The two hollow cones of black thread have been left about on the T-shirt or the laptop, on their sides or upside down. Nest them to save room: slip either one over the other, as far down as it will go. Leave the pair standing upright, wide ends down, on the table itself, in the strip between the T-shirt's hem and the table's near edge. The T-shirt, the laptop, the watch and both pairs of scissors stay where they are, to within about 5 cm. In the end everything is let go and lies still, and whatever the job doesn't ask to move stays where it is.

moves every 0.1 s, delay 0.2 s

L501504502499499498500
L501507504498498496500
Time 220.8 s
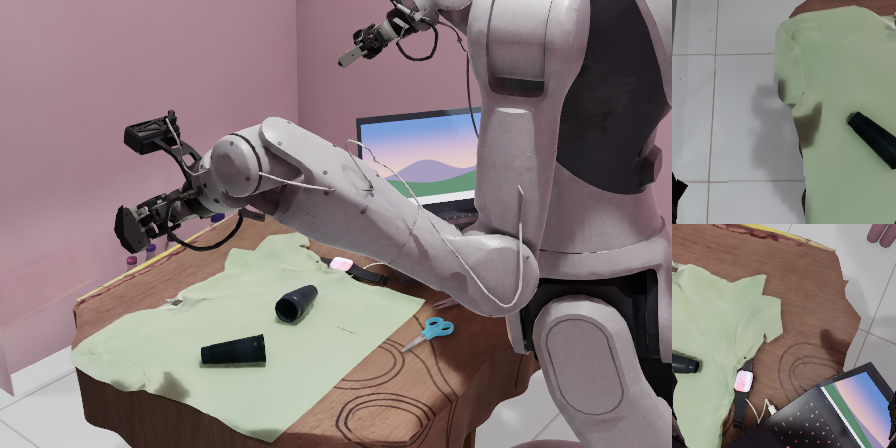C525 R501604661420556521526501597121e613615658 L437628528436556552564502576121e547626493

L502513510496496492490
L502518513494495489490e488498499
L503522518493494486484e483497499
L504526517491493485489
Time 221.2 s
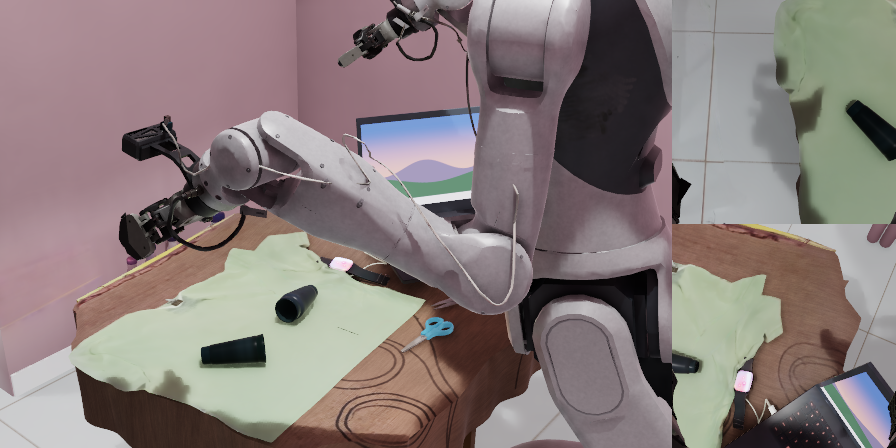C525 R501604661420556521526501597121e613615658 L437633530439564546561500580115e545626494

L504526521491494485484
L504525521492494484489
L504525521493492485484e461483467
L504527517492492486489
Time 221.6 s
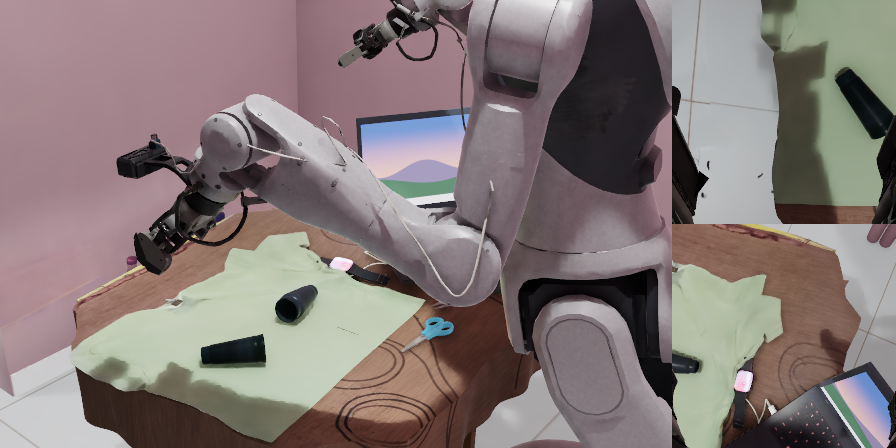C525 R501604661420556521526501597121e613615658 L439644536452582531551498586095e537624496

L506532511491492489490
L508532513494490492495e484493503
L508523511497493495500
L508522510498492497500
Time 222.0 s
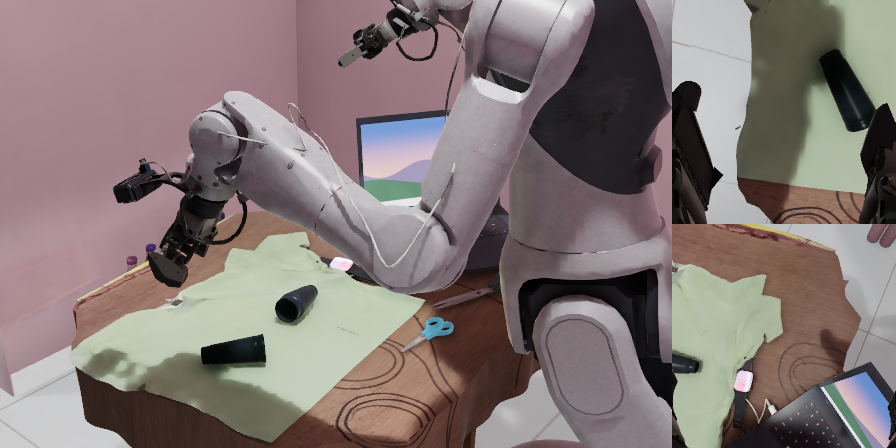C525 R501604661420556521526501597121e613615658 L442655543464592517538498593080e524618488

L509527511499487498500
L512529513500489498500e504503508
L513530512500488498500e504503506
L512530510499487499500
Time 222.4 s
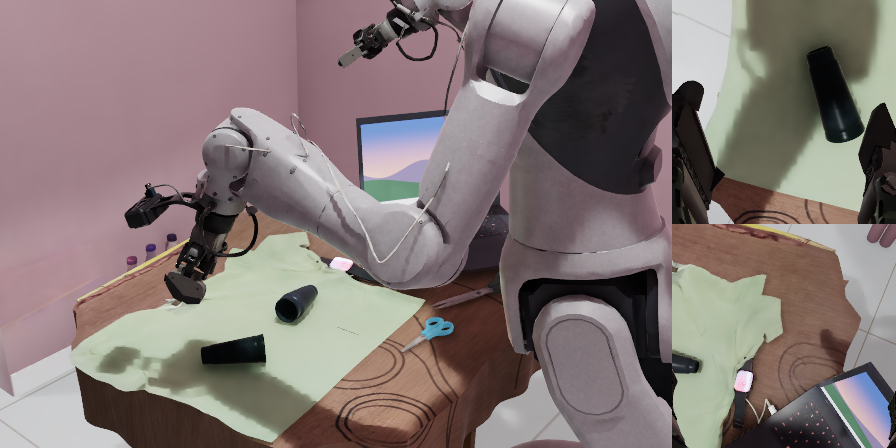C525 R501604661420556521526501597121e613615658 L445665548466594510523498597079e525619492

L512529512499489499500
L508518507500494499500
L506514505500494499500
L505515504500492499500
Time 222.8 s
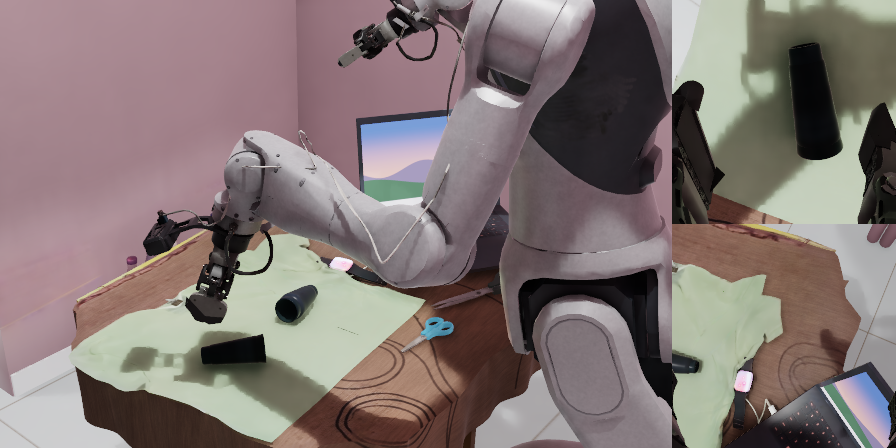C525 R501604661420556521526501597121e613615658 L449676552466594503507499600079e527621497

L507515506500494499500
L505512504500495500500
L505510503500496499500e510504515
L504508502499497499500e510504515
